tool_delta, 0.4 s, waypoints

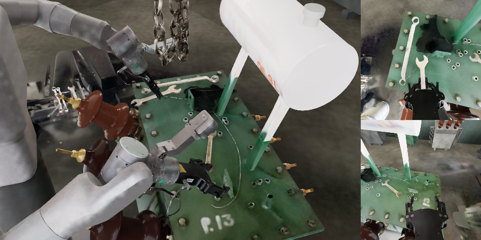R 81 653 544, 73 58 35, 44 -1 -90, 70. L -80 763 1021, 36 91 22, 49 1 -87, 14. Camera 812, 0 66 75, 100 0 0

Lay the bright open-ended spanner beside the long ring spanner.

L493499528502500494486
